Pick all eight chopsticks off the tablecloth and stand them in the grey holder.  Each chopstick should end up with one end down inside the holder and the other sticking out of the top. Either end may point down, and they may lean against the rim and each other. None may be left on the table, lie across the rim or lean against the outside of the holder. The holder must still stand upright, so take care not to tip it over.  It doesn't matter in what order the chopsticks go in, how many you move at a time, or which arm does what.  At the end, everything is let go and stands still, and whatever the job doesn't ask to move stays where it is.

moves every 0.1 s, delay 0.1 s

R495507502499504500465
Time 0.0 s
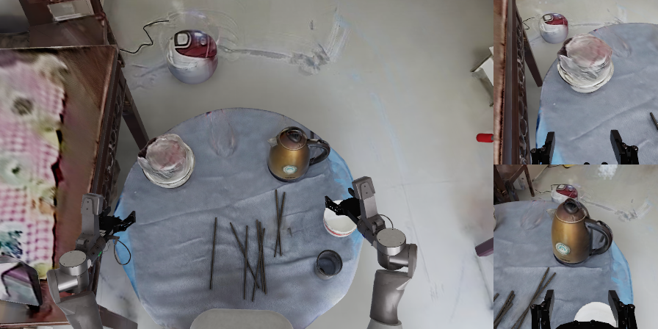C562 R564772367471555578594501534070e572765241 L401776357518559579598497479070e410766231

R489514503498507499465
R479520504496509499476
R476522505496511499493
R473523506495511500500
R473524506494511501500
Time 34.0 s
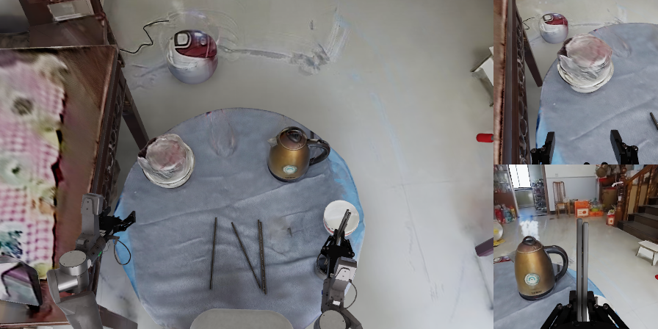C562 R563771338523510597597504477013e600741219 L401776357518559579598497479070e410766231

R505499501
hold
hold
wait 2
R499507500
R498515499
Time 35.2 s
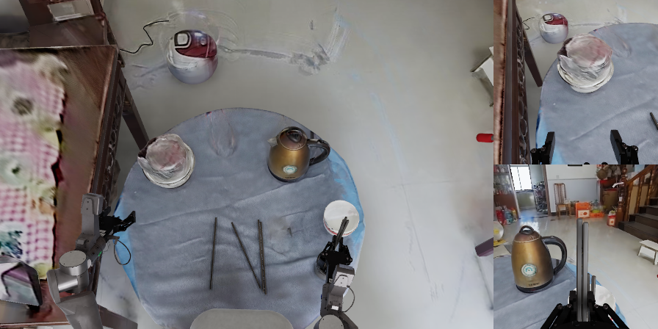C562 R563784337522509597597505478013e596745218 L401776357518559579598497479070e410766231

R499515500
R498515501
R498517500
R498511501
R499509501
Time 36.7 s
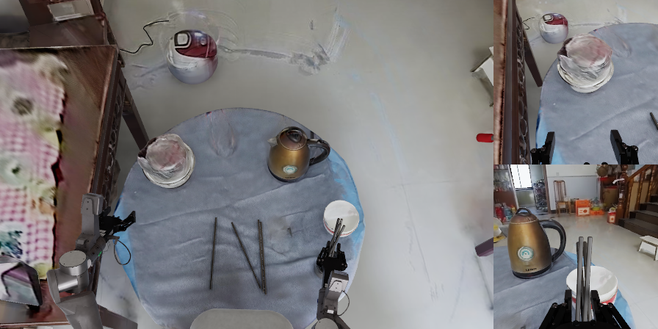C562 R563798336522509597597504478025e591750220 L401776357518559579598497479070e410766231

hold
hold
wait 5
R497499491497498501500
R495498482494497501500
R488500475489494502500
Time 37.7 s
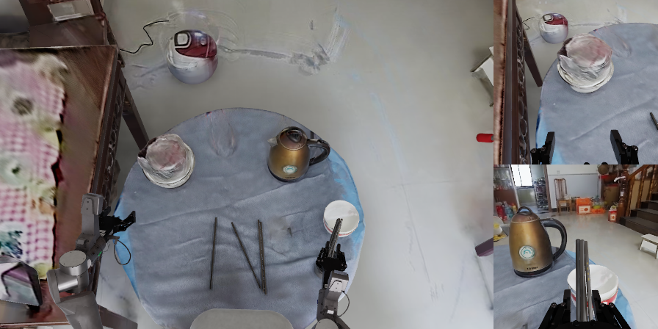C562 R562798335521511597598505479026e592749219 L401776357518559579598497479070e410766231

R482503474485492502500
R473505484484490502494
R467508495484491502494
R466508504486492501495
R466506510489492501500
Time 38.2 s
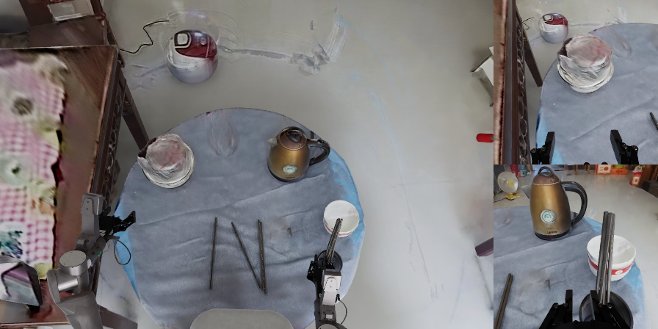C562 R551802327507538592600502491022e599742218 L401776357518559579598497479070e410766231

R467507513489493501500
R467508515489494501500
R467506516490494501500
R467506516490494501500
R467506516490494501500
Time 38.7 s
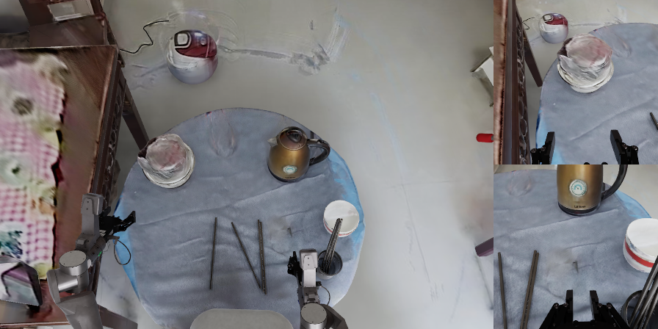C562 R535809332497558582600501502021e594750226 L401776357518559579598497479070e410766231

R467507516490494500500
R468508516490494499500
R468507516490494499500
R468507517490494499500
R468507517490494499500
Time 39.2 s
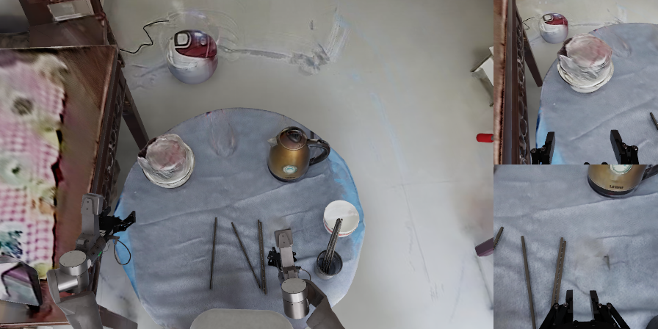C562 R519814338490573567599501514021e582760237 L401776357518559579598497479070e410766231

R468508517490494499500
R468508516489494498500
R468509516489495498500
R467509516490495498500
R469512515489494497500
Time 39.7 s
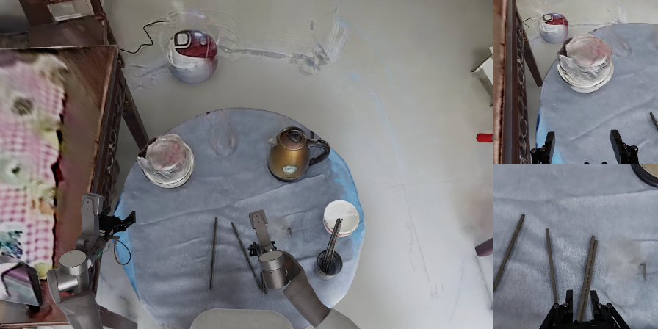C562 R504820344487586550597500524021e567766253 L401776357518559579598497479070e410766231

R471514514488493497500e476495545
R483508510493496498500e492493535
R491509510495497497500
R490514506493496497500
R488514505493496497500
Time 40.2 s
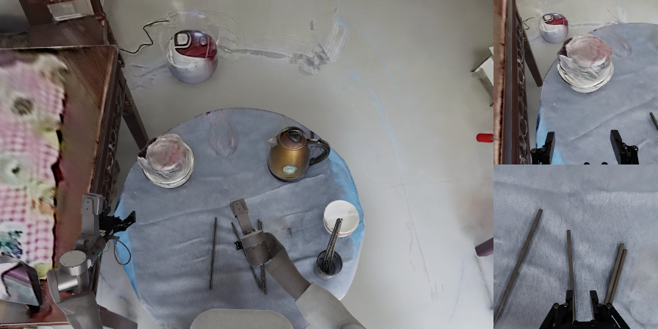C562 R494827348488593534595500532021e557764268 L401776357518559579598497479070e410766231

R491509505495497498500e498489527
R494509503496498499500e505488525
R502508506498498497500
R501508503497498498500
R499507500497499499500
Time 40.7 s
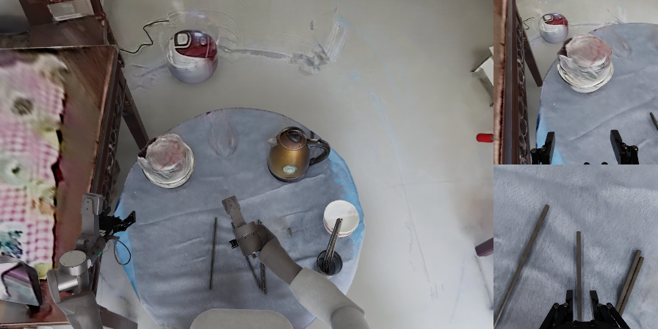C562 R491832349490596525593500537021e555760279 L401776357518559579598497479070e410766231

R498506501498499499500e504490516
R497507500497498499500e506488519
R503506504499498498500
R502504503
R501502501
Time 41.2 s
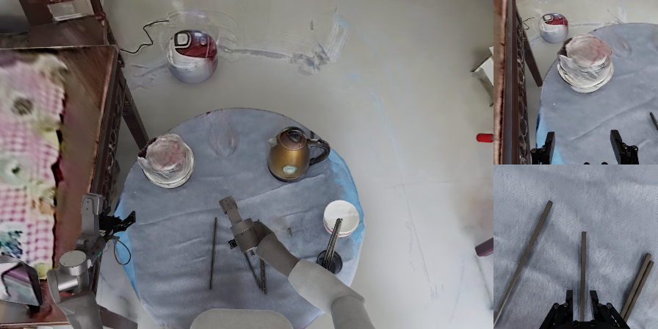C562 R489835349491597521592500539021e555757285 L401776357518559579598497479070e410766231

Re503496506
Re503496506
R503500501
R502500501
hold
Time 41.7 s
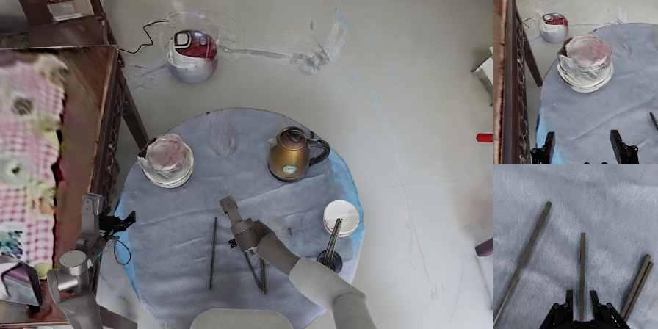C562 R490836350491597521592500539021e556756286 L401776357518559579598497479070e410766231

hold
hold
hold
hold
hold
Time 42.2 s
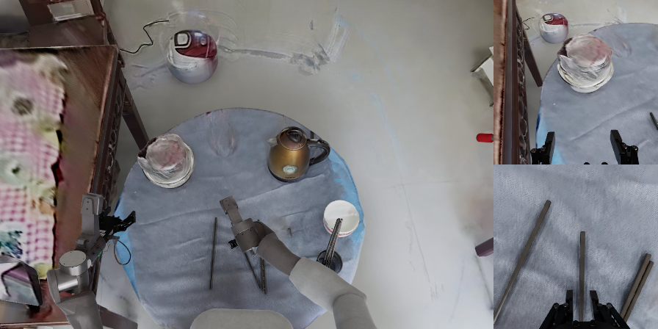C562 R490836349491597521592500539021e556756286 L401776357518559579598497479070e410766231

R501507501
R501514501499500500500
R502513500
R500508501
R499505501500500500490e501494508
R500506500500500499490e502493509
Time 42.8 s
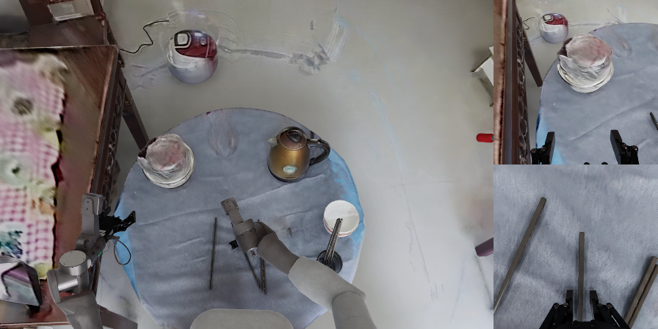C562 R490840350491598520592501539019e555755287 L401776357518559579598497479070e410766231

R502504501501499499483
R502502500500500499488
R503501500500500499495
R502501500500500499495
R501501500500500500495
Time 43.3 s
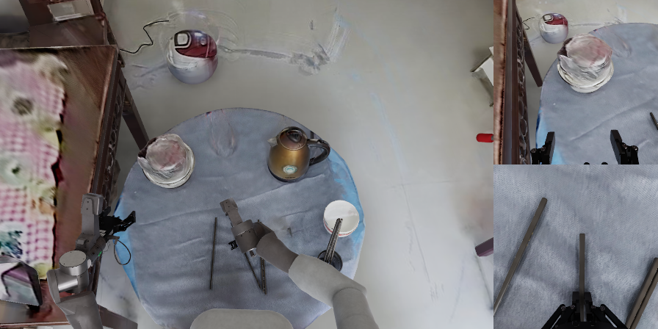C562 R490841350491597521592500539006e556754289 L401776357518559579598497479070e410766231

R504486500502501501495
R507471501503502502495
R513458503509504505495
R521453505514506507495
R529454501516507507495
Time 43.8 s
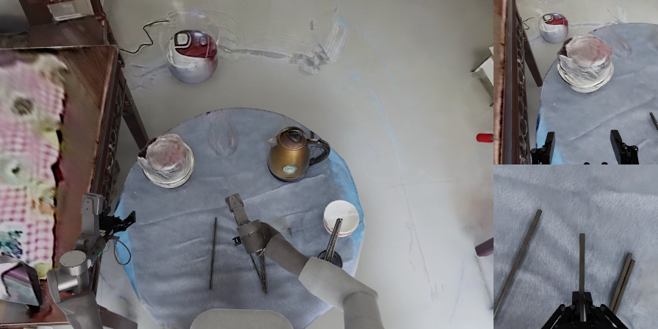C562 R494829352489595530594500535006e565754285 L401776357518559579598497479070e410766231

R531456500516507507495
R532458497516507507495
R534459496517507506495
R535461493517507505495
R535463491516507505495
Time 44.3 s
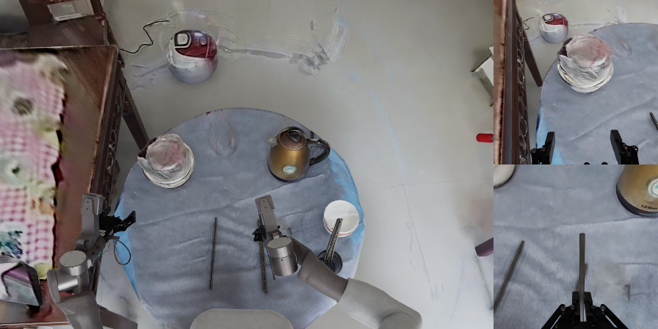C562 R510806353484579559597503522006e588751271 L401776357518559579598497479070e410766231

R535464489516507504495
R536465487516507504495
R535467484516507503495
R535468484516507503495
R534472482515507502495
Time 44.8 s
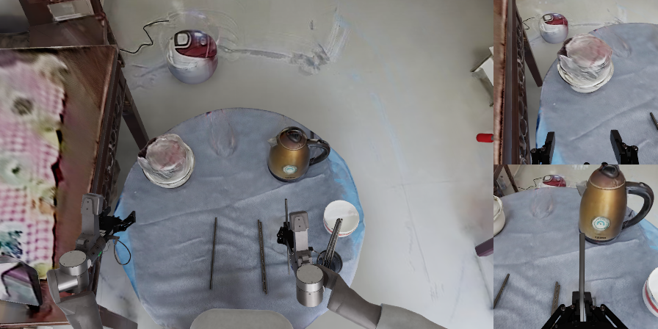C562 R528787349489556582599505510006e605741257 L401776357518559579598497479070e410766231

R535474482515507501495
R532479482513506501495
R529484483511506501495
R528487484510506501495
R528488485510505500495
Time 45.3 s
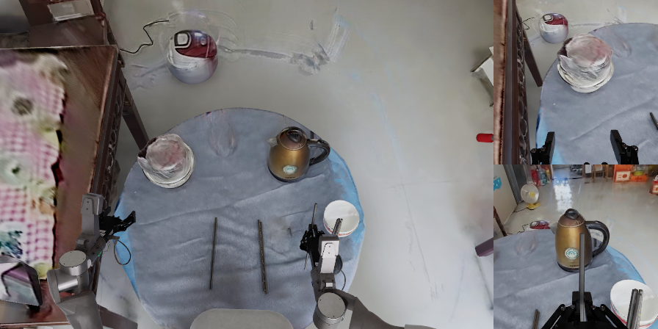C562 R545774343498531595600507499006e614728249 L401776357518559579598497479070e410766231

R530490486509504500495
R530493487509504500495
R519498492505503499495e503493491
R517501494503503499495e502495491
R519498495504503500495
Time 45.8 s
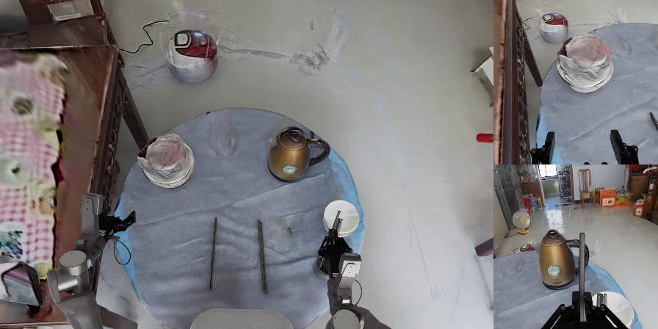C562 R557769338505516599599508494006e618720246 L401776357518559579598497479070e410766231

R520500495503502499495
R513499497503501499495
R511499498
R510500498502501500495
R510500499e500498495
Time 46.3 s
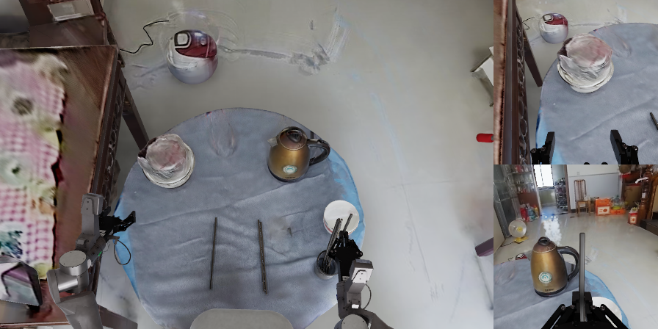C562 R565768336508511599599508491006e619716245 L401776357518559579598497479070e410766231

R508500499501501500495
R508501498
R507501498501501500495
R507499499502501500495
R505500499
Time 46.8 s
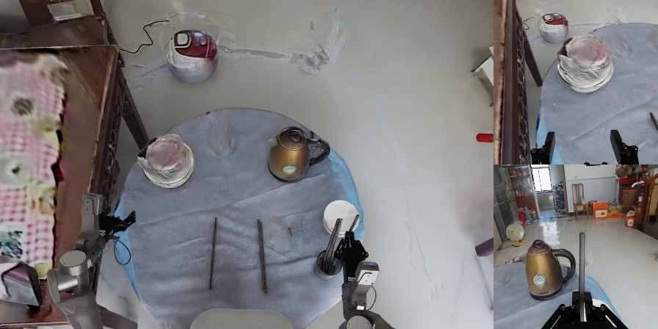C562 R568768336509509599599508490006e619715244 L401776357518559579598497479070e410766231

R503500500
hold
Re499502496
Re499503496
hold
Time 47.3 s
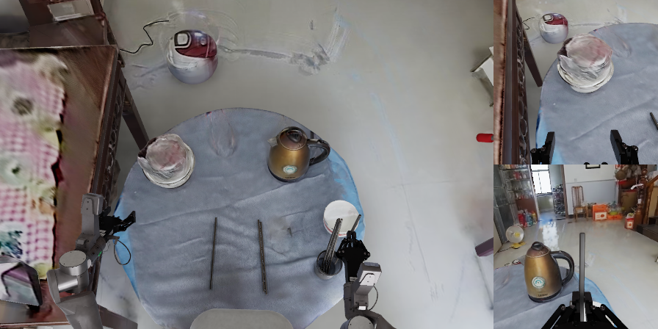C562 R569767336509508599599508490006e619714243 L401776357518559579598497479070e410766231

hold
hold
hold
hold
hold
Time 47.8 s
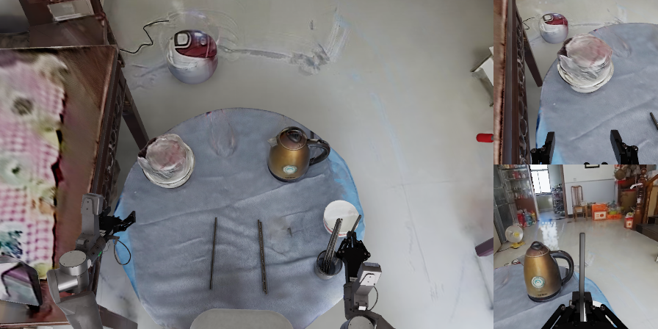C562 R570768336510508599599508490006e619715243 L401776357518559579598497479070e410766231

hold
R499508499
R499515498
R500525497
R500529497
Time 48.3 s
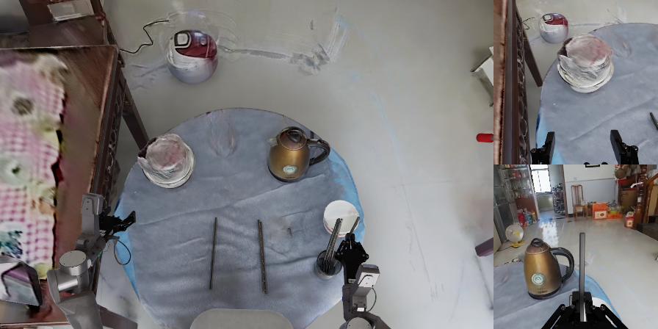C562 R569772335509508599599509490006e618718241 L401776357518559579598497479070e410766231

R501531497
R501529497e486526482
R501518498e489518484
R503517498
R501516499
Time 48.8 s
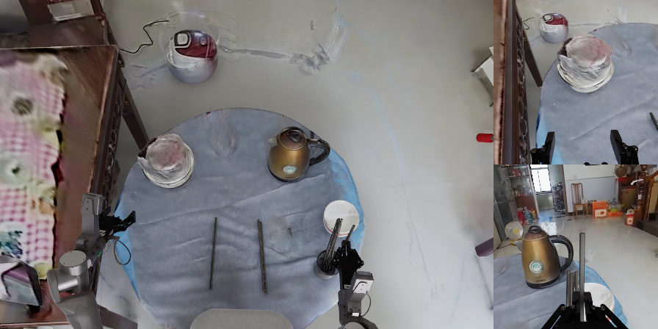C562 R569784334509508599599509490006e613729234 L401776357518559579598497479070e410766231

R501516500
R500511500
R500509501
R499508501
R499507501
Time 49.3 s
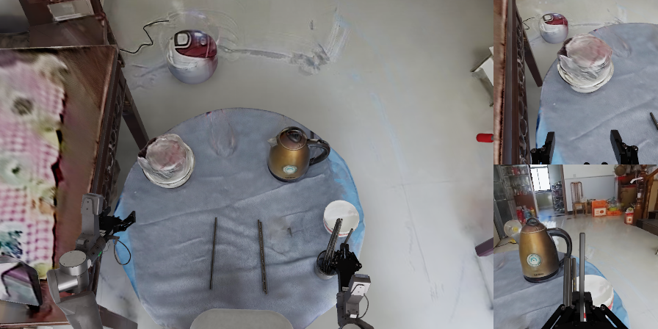C562 R569791334510508599599509490006e610733232 L401776357518559579598497479070e410766231

R499506500
R500506500
R500507500
R500505501
R499502501501500500515
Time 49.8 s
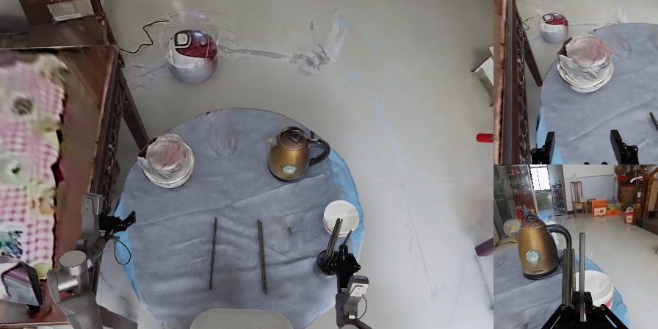C562 R569794334510508599599509490006e609736232 L401776357518559579598497479070e410766231

R499499501501500500515
R500499501500500500513
hold
hold
hold
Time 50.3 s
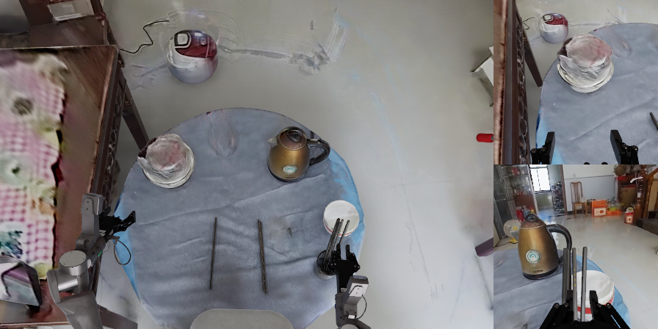C562 R569794334510508599599509490020e609736232 L401776357518559579598497479070e410766231

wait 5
R499500490497500500500
R498499481493499500500
R491503475487497500500
R485505474483496500500
R475509485482496501507
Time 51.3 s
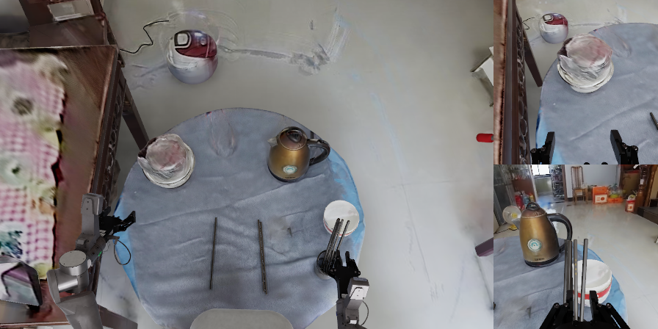C562 R567795327508520598599507490020e612730233 L401776357518559579598497479070e410766231

R469512497482496501507
R467511509485496501505
R469510515488497501500
R469510517489498501500
R469510518489498501500
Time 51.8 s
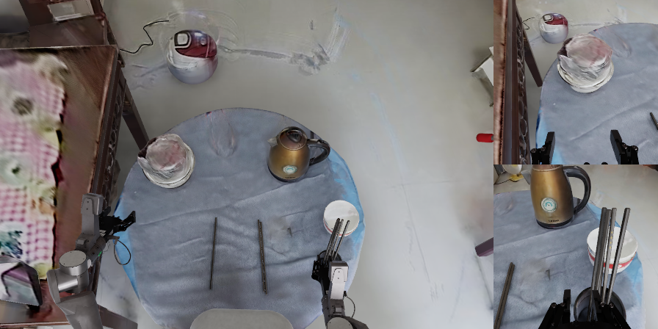C562 R554803327503549587600504494027e612731236 L401776357518559579598497479070e410766231

R469510519489498501500
R469510519489498501500
R470511519489498501500
R471511519489498501500
R471511519489499500500
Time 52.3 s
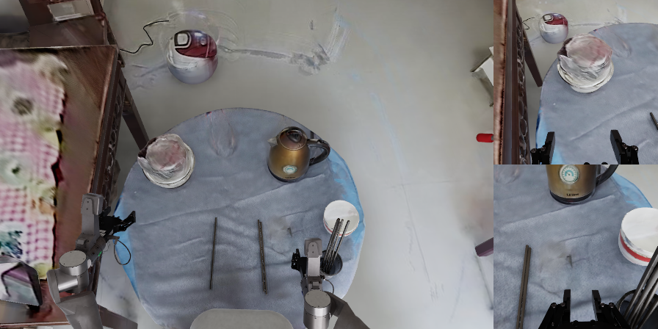C562 R539810334500567574600503498027e602745242 L401776357518559579598497479070e410766231

R471511520489499500500
R469511520488498500500
R470511520488499500500
R470511520489499500500e459523524
R470512519489499500500e457519524
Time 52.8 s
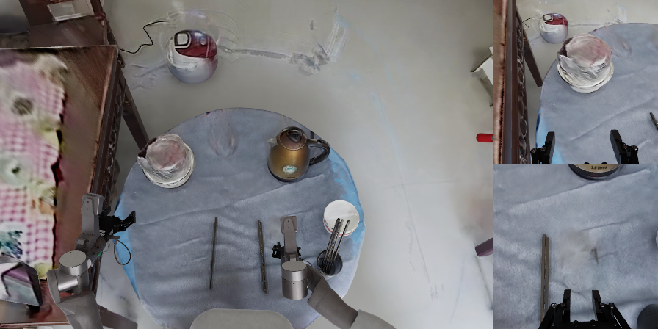C562 R525817341499583556600501501027e587757253 L401776357518559579598497479070e410766231

R472516517487499500500
R474517517487499500500
R485510513493500500500
R489510510494500500500
R490516506491499500500
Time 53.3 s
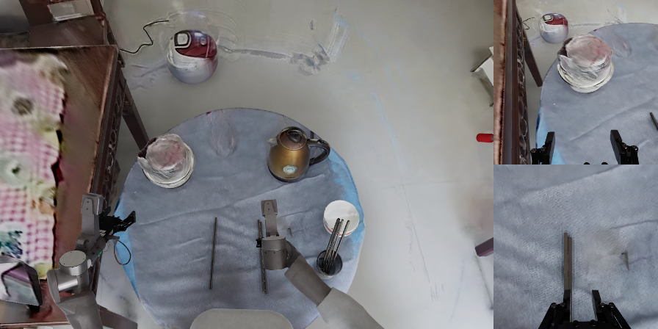C562 R513825347498592540600500503027e570763265 L401776357518559579598497479070e410766231

R490515507492500500500e478501515
R493510506495500500500e484500511
R495510503495500500500
R497510502496500500500
R497508502497500500500
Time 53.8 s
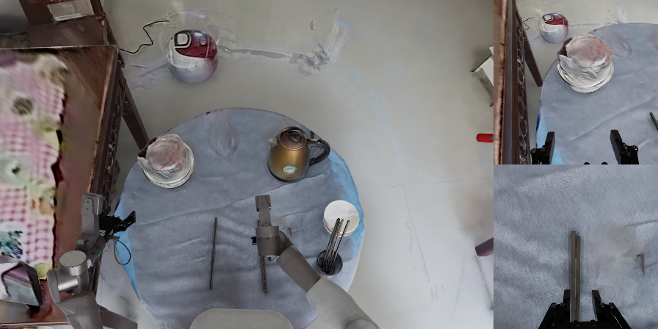C562 R510831349499596529600500504027e563763270 L401776357518559579598497479070e410766231

R498507501497500500500
R497507500497499500500
R497508500497499500500
R497507500497500500500e499495510
R498505500e502495510
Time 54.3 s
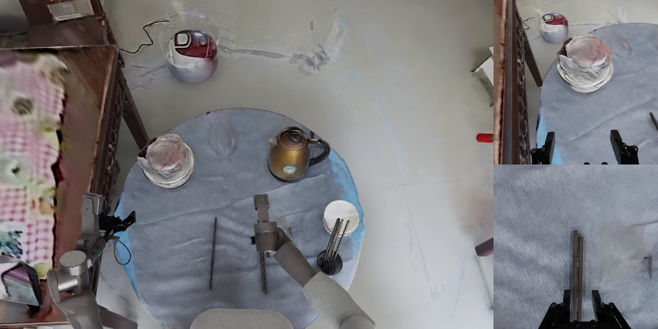C562 R509835349499597524600500505027e561762273 L401776357518559579598497479070e410766231

R501502502
R501501501
hold
hold
R500505499
R499509499
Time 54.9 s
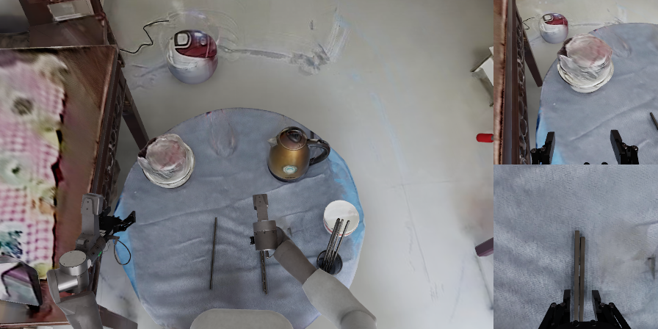C562 R509836350499597523600500505027e561761275 L401776357518559579598497479070e410766231

R500509499499500500500
R500507499
R499506500
R499507500
R499506500500500500490
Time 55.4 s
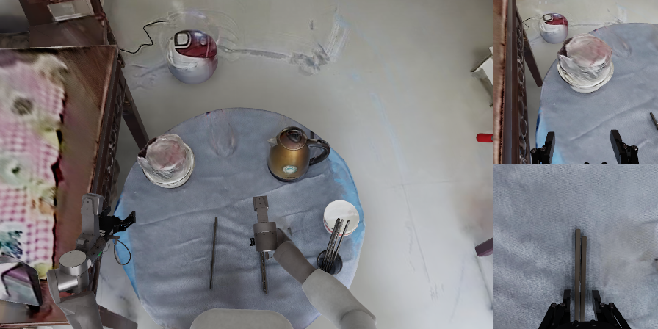C562 R509840349499598522600500505027e561761276 L401776357518559579598497479070e410766231

R500505500500500500490
R500503500500500500476
R501502500500500499482
R501501500500500500489
R501501500500500500489e503498503
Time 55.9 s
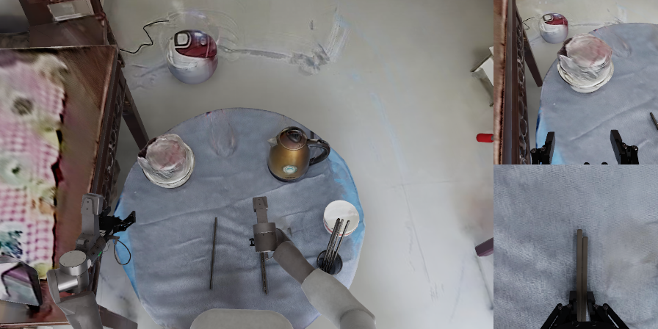C562 R509841350498597522600500505012e561761276 L401776357518559579598497479070e410766231

R501501500500500500489
hold
hold
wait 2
R504485500502500500490
R506468501505501500490
